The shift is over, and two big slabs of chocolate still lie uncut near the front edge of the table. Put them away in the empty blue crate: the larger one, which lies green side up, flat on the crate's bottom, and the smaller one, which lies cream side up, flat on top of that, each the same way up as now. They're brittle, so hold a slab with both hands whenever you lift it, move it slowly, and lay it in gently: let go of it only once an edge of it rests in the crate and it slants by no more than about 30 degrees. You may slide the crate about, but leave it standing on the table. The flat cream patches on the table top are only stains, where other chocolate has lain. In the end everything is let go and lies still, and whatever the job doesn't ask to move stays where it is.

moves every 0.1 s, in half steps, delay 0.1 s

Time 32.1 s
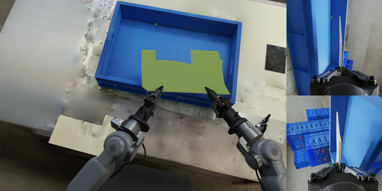C569 R551725351453527584498595469004e609709198 L511725354551528581502405532004e414741235

R498484560496508503497 L501486567496506501497
R496480552498506502497 L499482557
R494480552498504502497 L497482558498504500497
R496484558494506501497e464534562 L499488567494508499497e501484573
R494480550498506500497e462534555 L500482559e497484564
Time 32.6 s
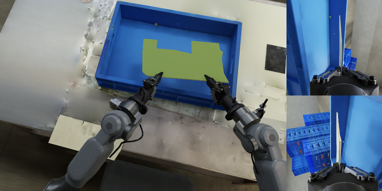C569 R551725363458532585496593463004e603716210 L512724368556534576505408538004e415740250

R492478553499506504497 L498482560498504500497
R496484558495506503497 L499486567494506501497
R494480550 L498484560
R493480546498504500497e472512551 L499484555498504498497
R495486546496506501497e468512552 L501490553496504499497
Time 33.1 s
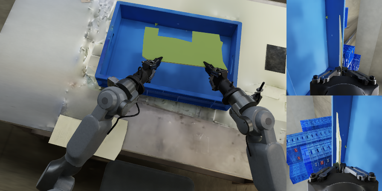C569 R551724375462536585494591459004e597720224 L512723382559538571508410542004e416735264

R493480544498506502497 L499484553498504500497
R494484530 L499488535
R495486524500502502497 L498490529
R496488521 L499492527500502498497
R494486522500502500497 L501490526e497484525
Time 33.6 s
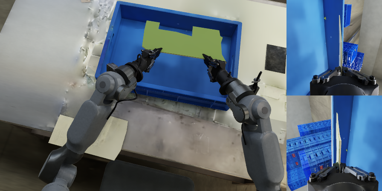C569 R551723382465538586491590457004e593721231 L512722390561540569509410544004e418732272

R495488517 L499490523500500498497e497486523
R495488515 L500490520500500500497
R496492511e486506513 L501494514
R496492511500500500497e484506513 L501494514
R496490511 L501494516500502500497
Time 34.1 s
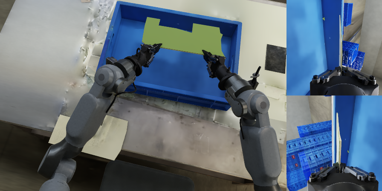C569 R550722386466539586491589456004e591721236 L511722394562541567509411545004e418730276

R497488513500502502497 L501490516
R498488509 L500490512
R497490505 L501494506
R496492503 L501494504
R496492501 L500494502
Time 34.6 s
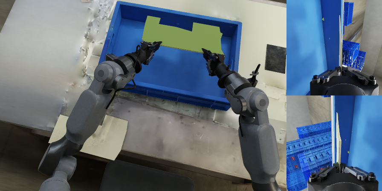C569 R550722387467539586490589455004e589721237 L511721396562541567510411545004e419729278

R498492500 L500494502
R498492500 L502494502
R498494500 L502494502
R498496500 L500496502
R498496500 L500496502
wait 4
R498508500 L500508502
R498516502 L501516504
R499538506 L501538506
R500554510 L502554510
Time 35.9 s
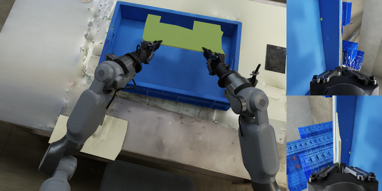C569 R551722388467538586490590457004e589721237 L512722397562539567509411544004e419729277

R500566510 L502566510
R500568510 L504568509
R500570510 L504568509
R502570510 L504568509
R500568510 L502568510
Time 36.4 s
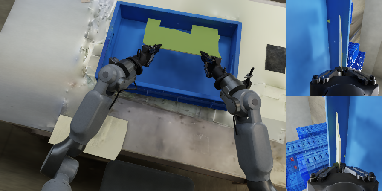C569 R551735392467538586490590457004e586723237 L512735400562539567509411544004e420730276

R500568510 L502568510
R500560508 L502558508
R501552504 L501550504
R500540500496500501497 L502538500496500501497e493496506
R500534498 L502532498e491494506
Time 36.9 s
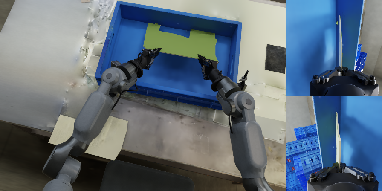C569 R552748394467538586490589456004e584725238 L513748403562540567509411545004e422731275

R498528498496498501497 L502526498
R498526498 L500524498496500501497
R498522498 L500520498
R500518498 L502516498
R500516498 L502512498
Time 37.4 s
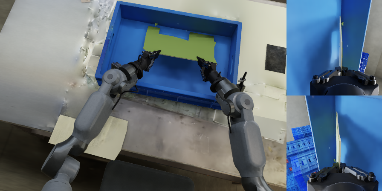C569 R552752394466539585490589455004e583725238 L513752403562541567509412546004e421730276

R499514496 L501512496
R500514498495500497514 L501512496497502505514e487492509
R502514498495498497500 L501512496497504505500e486490513
R504510499494496493507 L502510498498506509507
R513510502492496489500 L498510500498506511500
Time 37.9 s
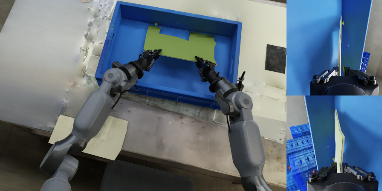C569 R550753394465541584492588454014e583725239 L513753403562543565511412547015e420729278

R511510502491494487506 L498508500497508513506
R511512502491494487507 L498514498495510515507
R509524496489494486509 L497524495495512517509
R507532493487492484505 L496534491493512518505
R506538489486490482505 L495540487492512520505
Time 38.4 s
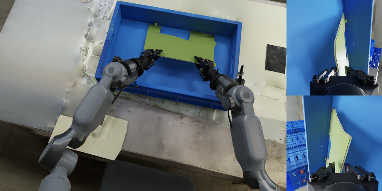C569 R550757393464551578504584447022e584721243 L514756402562552559526416548023e420726282

R506538489486492482500 L497540486494512520500
R504538489487492484505 L497540486494512520500
R502538489485490485500 L497544484492512520500
R502540489484490483505 L495542487492512520505
R502536491486492482500 L497540484492512520505
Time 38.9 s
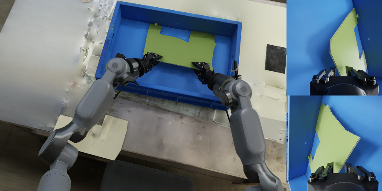C569 R549766390465565567521575438029e585718248 L514765399558565548544425548028e421722287

R499530484487492486500 L496534480493510518505
R498524482489492488500 L494530479495508515500
R505518487494496491500 L492524483496506511500
R505512487495498495500 L493514485495504507500
R505508483495500495500 L491512484495502507500
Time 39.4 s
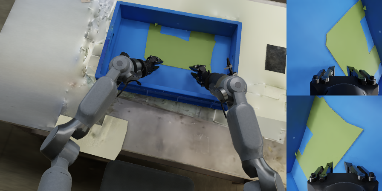C569 R547771387467573560532568434031e584716251 L514771395554573542556432547033e422720290

R505506483495500495500 L492508481497502507500
R505508483 L492508481499504506500
R508508488 L493512485
R510510488497500496500 L491512486
R509508486495500495500 L491510484497502505500
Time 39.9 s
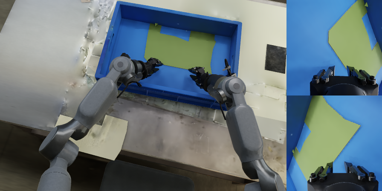C569 R546771384468575558534566433031e585716250 L514771392553575540559434547033e421720289

R508508488 L491510487497500505500
R507506494 L494508493
R509506496 L493510495
R512506498 L493512495
R512508498 L493510495
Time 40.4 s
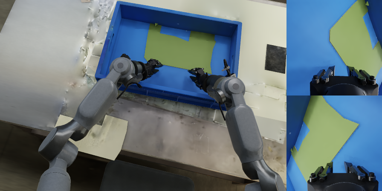C569 R546771383469576557535565432031e585716250 L513771391552576540560435547033e420720289

R508506498 L493506497
R506504499 L496504499
R504502499
hold
hold
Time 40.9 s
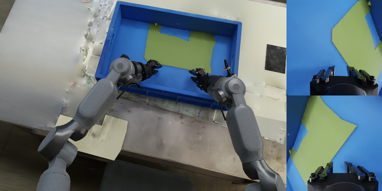C569 R547772382470577556535564432031e585716250 L513772390551576539560435547033e420720289

hold
R511500504500506500500 L492500510500492500500
R522500508500512500500 L484500520498484500500
R537498513500518500492 L472500532498474500491
R547498519498524500492 L466496546500466500491
R551498520498528500487 L463498546498464500487
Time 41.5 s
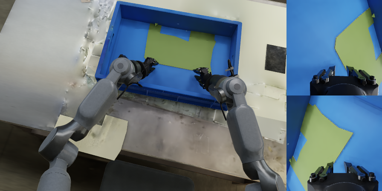C569 R555773385478578559526563427025e585716250 L507772397542577547551437558026e422721289

R548496523500528500491 L464498546498464500491
R545494521500526500488 L463496548500462500488
R545496521498526500492 L463494548500462500492
R548494523498528502492 L463496546498464500491
R546494523500528502495 L463496548498462498495
